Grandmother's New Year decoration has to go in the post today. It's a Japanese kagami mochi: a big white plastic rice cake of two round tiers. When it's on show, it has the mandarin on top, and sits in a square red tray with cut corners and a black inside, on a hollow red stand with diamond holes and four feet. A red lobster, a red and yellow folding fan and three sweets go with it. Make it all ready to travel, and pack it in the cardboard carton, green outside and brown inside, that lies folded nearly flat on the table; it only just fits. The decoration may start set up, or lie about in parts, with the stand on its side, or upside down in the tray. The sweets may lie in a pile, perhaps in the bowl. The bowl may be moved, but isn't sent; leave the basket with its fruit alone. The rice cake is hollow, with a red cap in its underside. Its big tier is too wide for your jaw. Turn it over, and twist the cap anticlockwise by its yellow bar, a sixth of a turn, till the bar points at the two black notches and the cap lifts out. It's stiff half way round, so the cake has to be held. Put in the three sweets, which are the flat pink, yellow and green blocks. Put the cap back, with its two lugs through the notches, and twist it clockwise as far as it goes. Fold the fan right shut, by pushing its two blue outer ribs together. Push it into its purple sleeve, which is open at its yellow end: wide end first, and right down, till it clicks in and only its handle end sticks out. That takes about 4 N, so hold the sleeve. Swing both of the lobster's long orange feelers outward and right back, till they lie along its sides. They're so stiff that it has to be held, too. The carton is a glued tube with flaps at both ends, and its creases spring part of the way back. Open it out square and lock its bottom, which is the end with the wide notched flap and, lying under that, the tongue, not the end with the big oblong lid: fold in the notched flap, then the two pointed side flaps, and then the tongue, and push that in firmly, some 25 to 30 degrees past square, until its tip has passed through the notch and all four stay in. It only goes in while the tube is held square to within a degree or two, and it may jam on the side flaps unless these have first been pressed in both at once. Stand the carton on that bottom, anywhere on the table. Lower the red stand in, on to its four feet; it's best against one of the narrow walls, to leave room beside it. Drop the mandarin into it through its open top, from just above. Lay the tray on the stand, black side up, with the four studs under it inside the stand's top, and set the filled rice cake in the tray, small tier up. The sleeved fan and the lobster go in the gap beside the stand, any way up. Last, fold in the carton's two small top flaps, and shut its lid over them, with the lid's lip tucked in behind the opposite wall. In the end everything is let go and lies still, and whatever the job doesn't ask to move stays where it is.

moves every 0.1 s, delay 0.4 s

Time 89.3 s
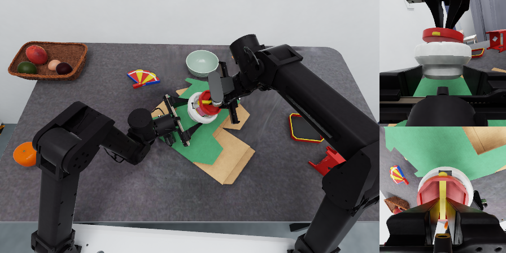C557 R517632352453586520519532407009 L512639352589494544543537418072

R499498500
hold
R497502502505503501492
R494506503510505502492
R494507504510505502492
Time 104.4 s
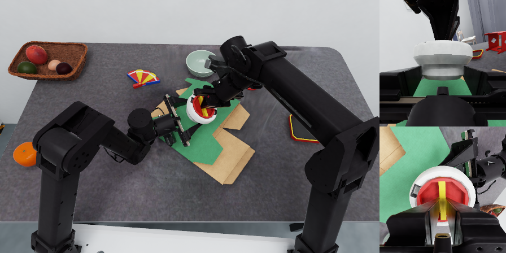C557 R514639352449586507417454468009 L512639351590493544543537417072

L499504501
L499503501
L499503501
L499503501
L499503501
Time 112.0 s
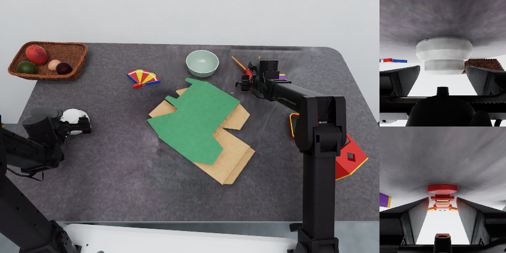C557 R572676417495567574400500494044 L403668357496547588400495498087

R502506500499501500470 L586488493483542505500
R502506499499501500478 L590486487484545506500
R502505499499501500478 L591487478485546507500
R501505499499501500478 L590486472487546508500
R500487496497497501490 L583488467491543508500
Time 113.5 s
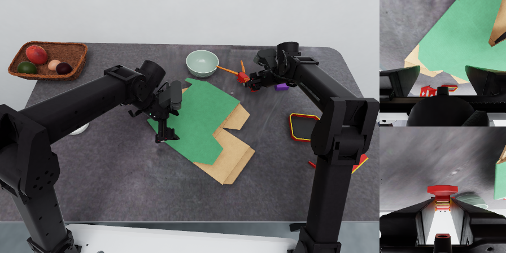C557 R560660395458580543416482449022 L494651338553585501500499600087

R467490434516459506490
R475485444514467508490
R479479450512473510490
R486482470507484509490
R491487486503492506490
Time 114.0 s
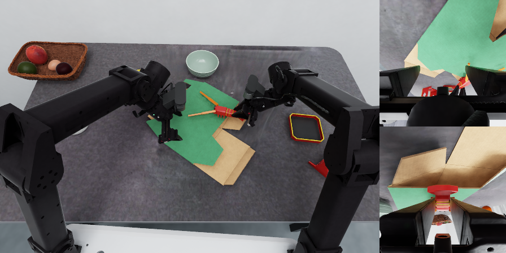C557 R539658358434575507475488404022 L495651338553585501501498600087

R495491494501497504490
R496492496500499504490
R496492497500499504490
R495491497500499504490
R497493497
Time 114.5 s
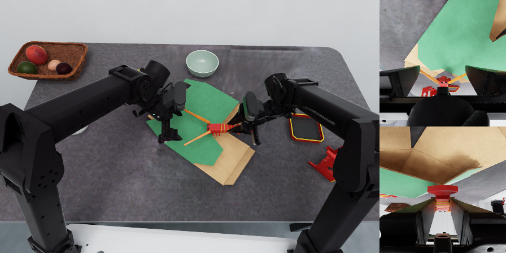C557 R533654344429570497504500400022 L495650338553585501501499600087

R498495498
R499498498
hold
hold
hold
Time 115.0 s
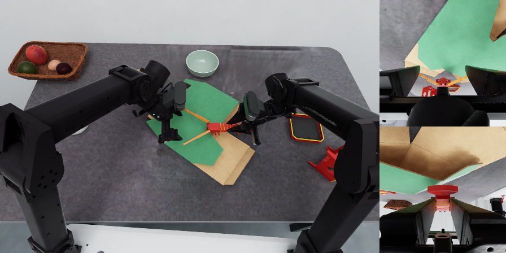C557 R532652343427568497505501400022 L495650338553585500501499600087

L512502500500500498500
L523505500500499497500
L530503500
L531499501
L529497502
L529499501
L529499500
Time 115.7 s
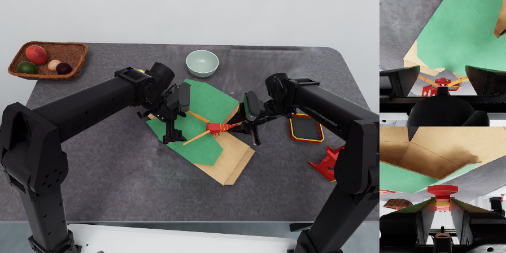C557 R532652343426567496505500400022 L499652338554584500501499600087

L532497501
R498499500 L534495498
L531496498
L526495499500500498488
L524495499501501497488
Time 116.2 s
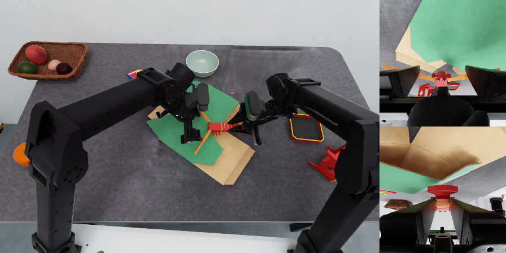C557 R533652343426568497505500400022 L511652339553585501500499600087

L517495499501501497463
L511496499501500497469
L508496499500500498482
R502501501 L505497501
R502501500 L505497501
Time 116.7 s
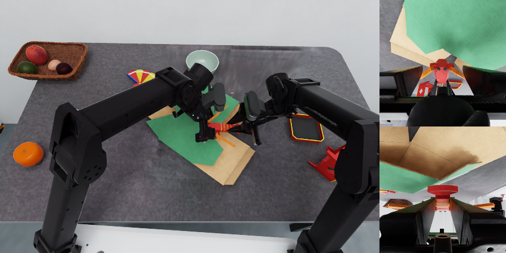C557 R532652343426567496505501400022 L521652339553585500500499600071

R502502500 L505497500
R501502500 L504498500
L500498500501500498527
L496498500501500498527
L488492499500500500516
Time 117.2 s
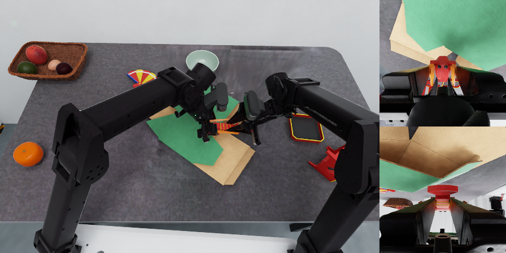C557 R532651343426567497505501400022 L522652339554584500501499600049

L483488500
L480485500
L480484499
L485490498
L490498499
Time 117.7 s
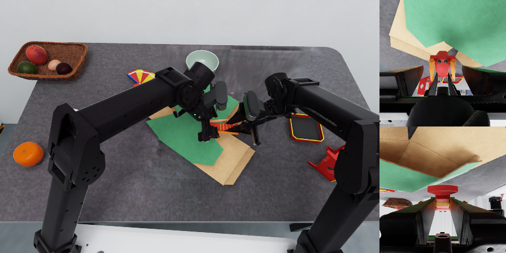C557 R532651343426567496506501400022 L522649339557582501500499600075

L493502499
L494503499
L494503499
L494503499
L495502500
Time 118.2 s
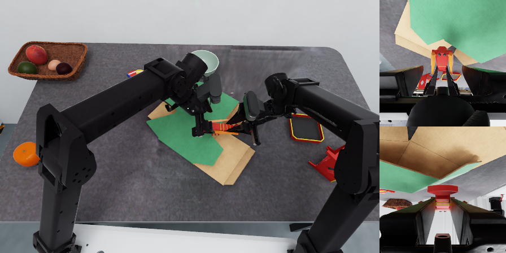C557 R532652343426567496506501400022 L518643339557582501500499600075

L496502501
L497501501
hold
hold
hold
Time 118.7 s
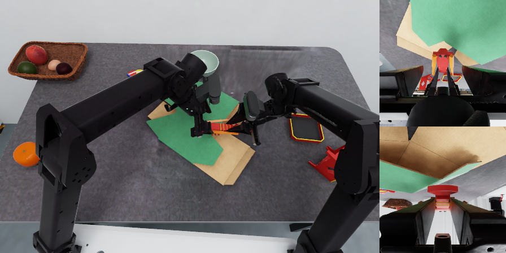C557 R532652343426567496506501400022 L517644338556583500500500600075

hold
R517496504500501499490 L489491507500499499500
R535492508500502498490 L477482514500498498500
R546487519500506498490 L469483526500496496500
R546485527499510498490 L466491534499495494500
R544489544498517497490 L463503540498494493500
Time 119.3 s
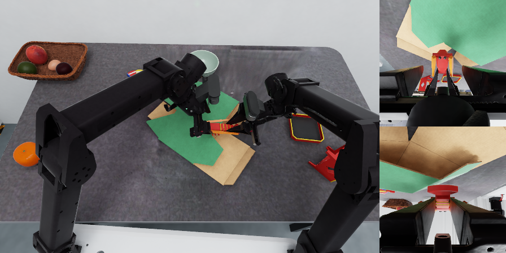C557 R533652343426568496505500400022 L516644339555583500500500600075

R542495557497524495490 L461510543498494492500
R538509574497532495490 L454516548499493491483
R534519586498538495490 L450517552501492489483
R526531590502542498490 L445520552502492489477
R518537589504544501490 L442522550503492489485
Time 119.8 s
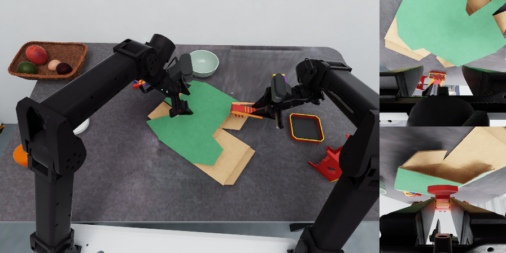C557 R554647359430571510486500401023 L500640354560580506490500599075

R507536574507538504490 L441524544504492489478
R498533558508532505490 L440525539505492489485
R494523537508522505490 L444525534506492490489
R493518523507515504490 L448526529505493490495
R496512512505508502490 L456526524505494491500
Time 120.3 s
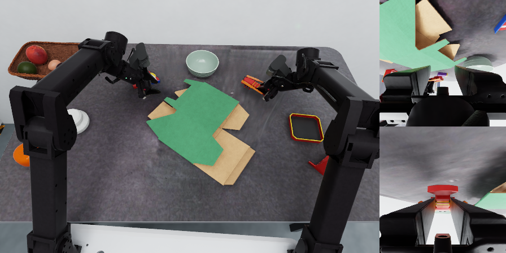C557 R569662396451575545432501426022 L472651378569570518473502596042

R500508508504504500490 L462527521505494492500
R501506506503501499490 L480528521505496494500
R501506505503501499490 L496530522504497494500
R501505505 L505519513502499496500
R501503505 L506506505
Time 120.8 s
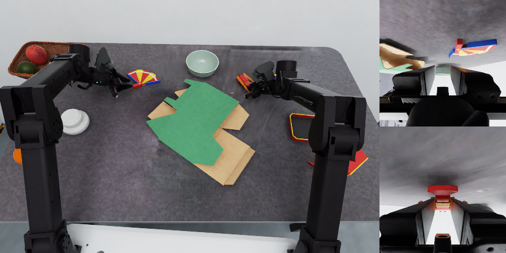C557 R567674408462569561415500447023 L445665393574559533459499591028

R501503504 L505497502
R501503503 L504498501
R501503502501500499514 L504498500
R501503502501500499506 L504498500
R501503502 L503499500
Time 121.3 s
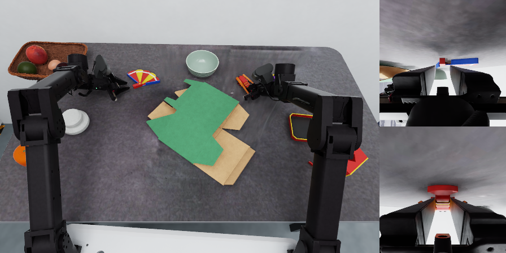C557 R567676408462568563415501447023 L441674399574554539455496589028

R501501502
R501500502
hold
hold
R502495497
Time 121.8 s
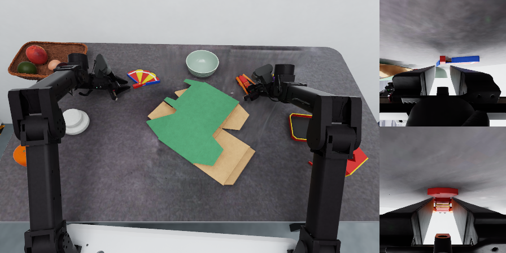C557 R567677409462568563415501447028 L442674399575553539456497590028

R503490494
R507480489
R509472486
R506479491
R501490496
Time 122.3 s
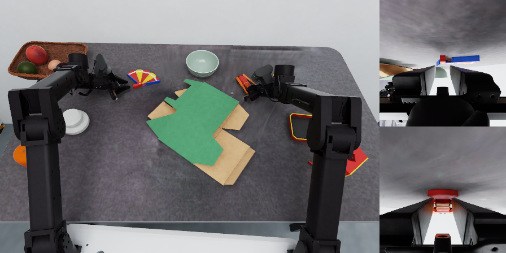C557 R567677408462568563415501448028 L442673399575553539456497590028

R498499497
R498499497
R498498498
R498498499
R499497499
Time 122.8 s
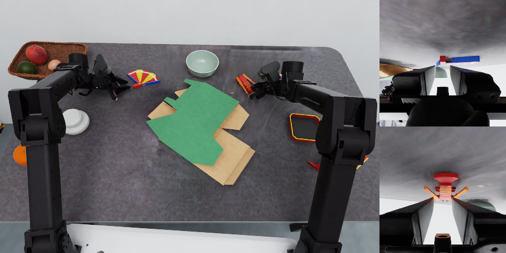C557 R570670405464568564414503448028 L442674399575553539456497590028

R499497500
R499498500
hold
hold
L510506505
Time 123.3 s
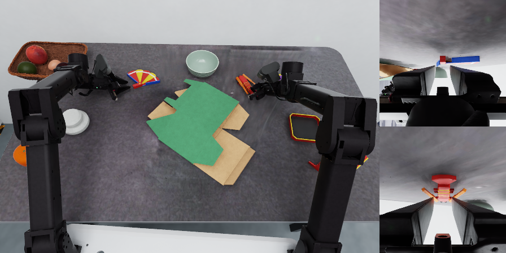C557 R570670404463568563415502448028 L442674399575553539456497590028

L519512511
L521513511
L515511508
L505506507
L501504506
L500503503
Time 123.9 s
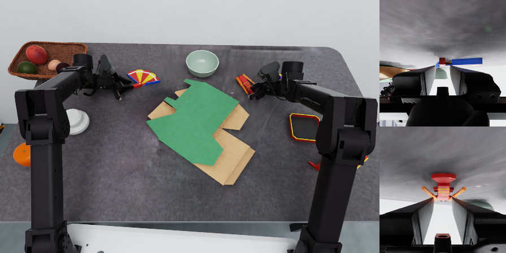C557 R570670404463568563415502448028 L446676401576552538457497590028

L500502502
L500502501500499501473
L499502501500499501473
L499502501500499501487
L499502500500500501489
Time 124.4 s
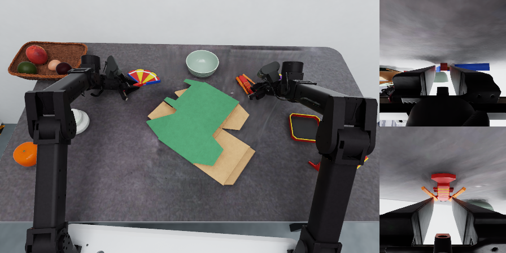C557 R570670404463568563415502448028 L450679403576552538457497590028

L499502500500500501490
L500502500499500501489
L494491498498501500490
L489481495498503499490
L503470491504508498490
L522463488510513497490
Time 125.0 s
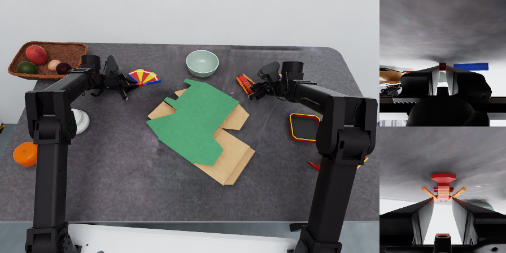C557 R570670404463568563415502448028 L450678403576552539456497590012

L541458485516518497490
L550455482519521497490
L553455478522522497490
L553456474524522496490
L556454468527523496490
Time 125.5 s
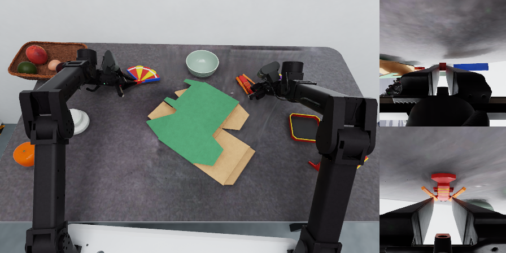C557 R570670404463568563415502448028 L452670401579551534464494593012

L559452463529524496490
L560452455531526495490
L560454450532526495490
R500488489499496499500 L556458444533526494490
R500475478498492498500 L554461440535526494490
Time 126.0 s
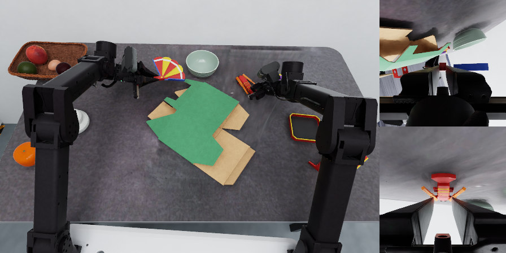C557 R570670404463568563415502448028 L477653390590539520495463593012

R489471466496480497500 L549465437536525494490
R480475458494471497500 L545470436536524494490
R466480446493462500491 L540480440537522497490
R458477440494457503491 L537488445538520499490
R452467437498456508485 L525510471535514509490
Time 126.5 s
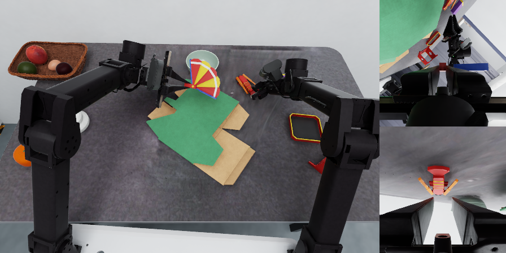C557 R569663400459569560419503441028 L505635367596528498523424560012

R450461436501456513489 L513527494531509517490
R451456440503461517485 L495540512523504524490
R453455445503466520491 L484544516516504527490
R456461454502474519500 L485530502514509523490
R457466461501479519500 L490517487514515517490
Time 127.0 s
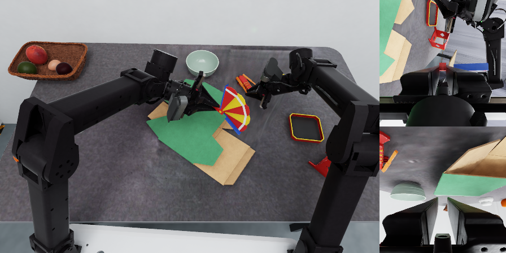C557 R550649376430568523467497406012 L523630347592536485537407501012

R460482471499485514500 L496504486509512508490
R460492477497489510500 L499500492504506503490
R476500487496494505500 L498498498
R492501495496498502500 L498497499
R502501499496501500500 L499497499
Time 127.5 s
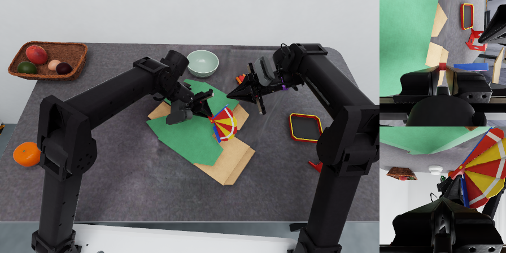C557 R528629356411544491512503401000 L520643349573568489563428472012

R502500499497501500500 L499497499
R501501498 L499497499
R501500498497501500500 L500497500
R501500498 L500497500
L500497500
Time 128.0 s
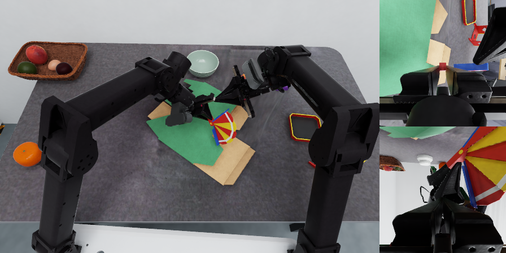C557 R520628352409539483520504402000 L520644348571570489564430468012

hold
hold
hold
hold
hold
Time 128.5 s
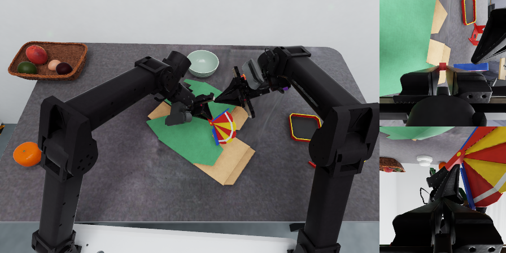C557 R520628351409538483519502402000 L519643348571569489564430468012

hold
R501504491500499500500
R502507483
R509507482
R515506484
R518508485
R517511483
R513515483
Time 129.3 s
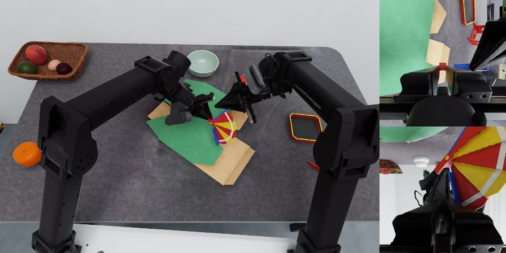C557 R521630346409538482519499402000 L519643348571569488563429468012

R511517484
R508520487
R506523489
R503525491502498499500
R501526493502498499500
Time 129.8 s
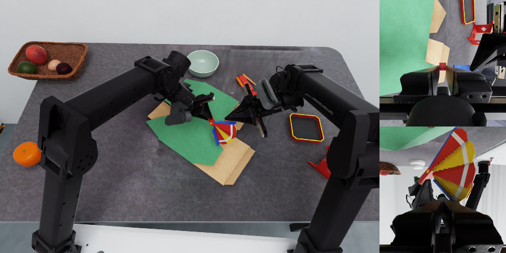C557 R528635339409537483519500402000 L519643348571569488563429468012

R498526496
R495525498
R493521500
R493518501
R496512501
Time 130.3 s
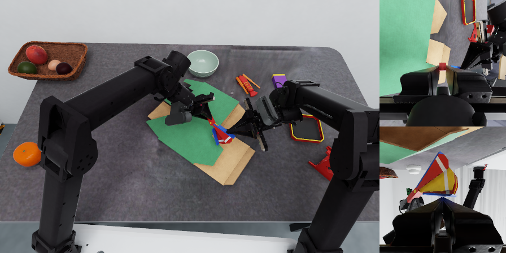C557 R530644334409537482519500402000 L519643348571569489564430468012

R499508500
R504498499 L502499498
R508489498 L502499498
R506491498 L502499498
R503496498
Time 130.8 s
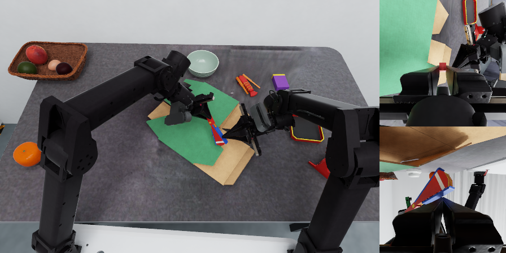C557 R528650334409536482520502402000 L519644349570570489564430468012

R501502498 L499502500
R501502499 L499502500
R501502499 L499502500
R501502499 L499502500
L499502500
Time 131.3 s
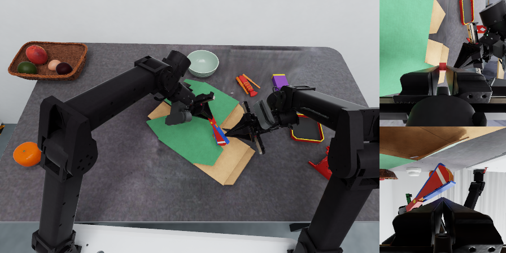C557 R530647334409537482520501402000 L520643348572568488563429468012

hold
hold
hold
hold
hold
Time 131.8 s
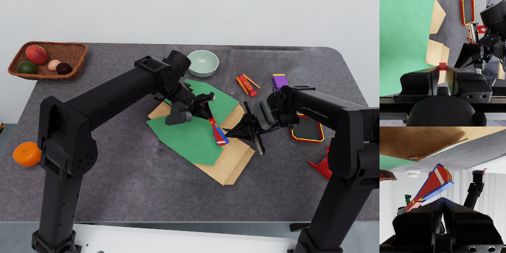C557 R530647333409538482520501402000 L520643348572569489563429468012

R510496502 L483495500495497501490
R520493504 L466491499491494502490
R528494515496509501500 L459492497482488503490
R530497525492516502500 L461496495476483503490
R533505536490523502500 L468502490469479503490
R535511542488527501500 L472503488465476504490
R541522547487530497514 L473504488462473505490
R546529551486532493512 L473504487459471505490
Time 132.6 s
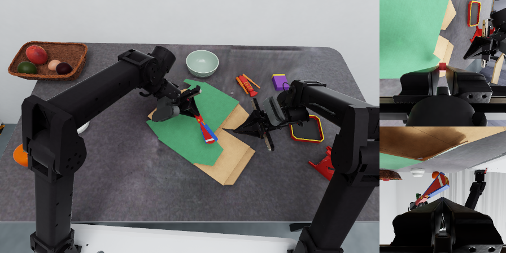C557 R538646337408538487514499401000 L507641348570570487569429485012

R553534557488536488532 L474504485456469506490
R557537562490540485524 L476503485454467507490
R560531567495545486537 L478502484452467507490
R563523570500547487525 L479501485452466507490
R561510570506547490526 L480500485453468507490
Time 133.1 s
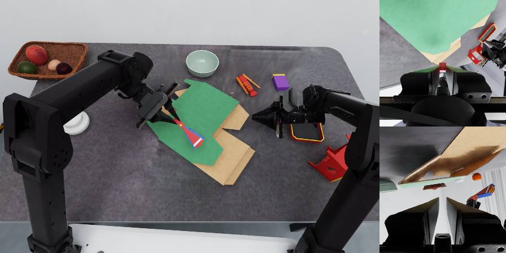C557 R558655358413544520469482407017 L492645342571567478567446551012

R560502567510545492514 L482498486455470507490
R551496562513540495507 L485496487459472506490
R544494557514535497500 L486495489462474506490
R529500551512526498500 L488493491466477505490
R518505547511518499500 L489493491468480504490
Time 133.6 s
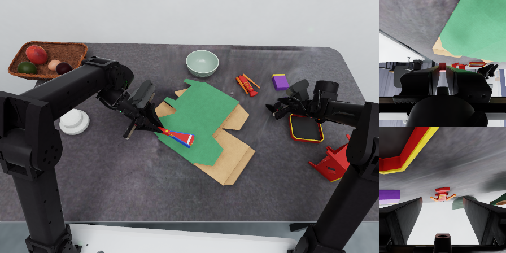C557 R587669386455562564414490450067 L480647332575559470530510595012

R509504528507510500500 L490492491471482503490
R504499512504505500500 L490492492473483502490
R504493506504502500500 L495493496484489500490
R503494505504501500500 L499495499493495499490
R502495504503501500500 L501496501
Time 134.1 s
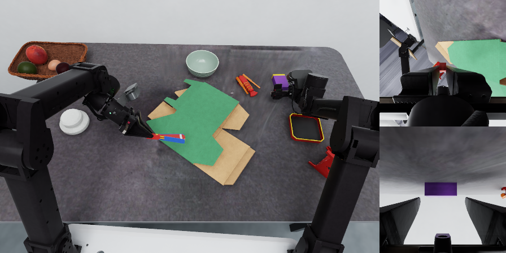C557 R602672408491554583401500489071 L474645326580551468492562578012

R503495503503501500500 L501496501
R502497502 L501496501
R501498502 L501496501
L501497501
L501498501
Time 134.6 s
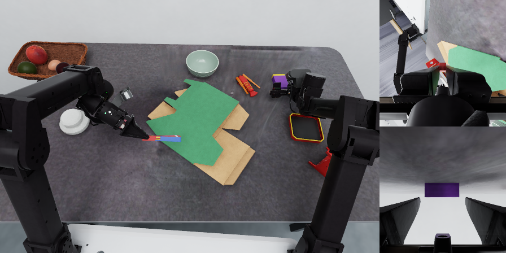C557 R603672410492553585400500491071 L472644324582548468481575564012

hold
hold
hold
R499506512
R498513525
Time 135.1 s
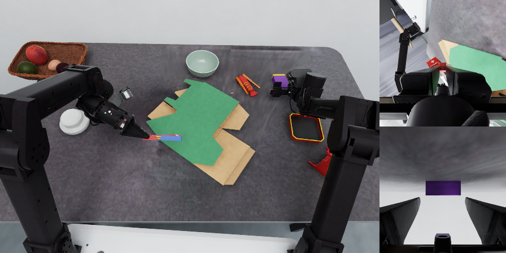C557 R603671411493551585400500491071 L472643324583546469482576563012

R497516523
R497515515
R497509509
R499506505
R499504502
R499503500
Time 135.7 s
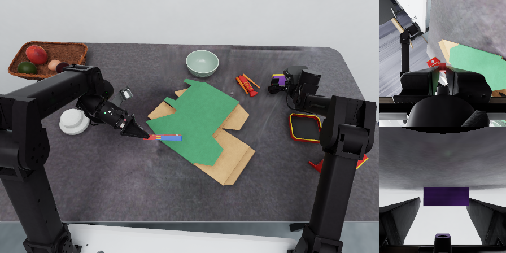C557 R603675419493550586400501491071 L473643324583546469482575563012

R499503499499500500460
R499503499499500500460
R498503499499500500460
R499503499499500500460
R499503499499500500460
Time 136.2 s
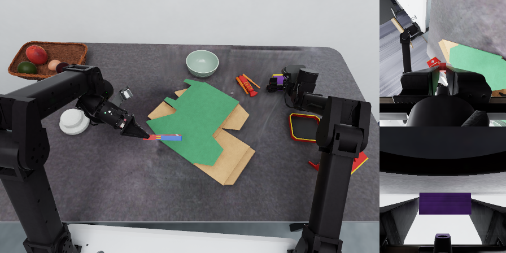C557 R603676421493551586400500491064 L473643324583546469482575563012

R499503499499500500460
R492490490497493500490
R486477480494487499490
R478470469492481499490
R475465465494478499490
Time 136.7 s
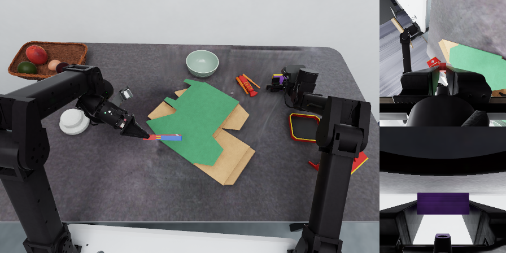C557 R603676421493551586400501491051 L473643324583546469482575563012

R469467458494476500490
R465471452493474501490
R458471444493472503490
R454471438493470506490
R448472433493469509490
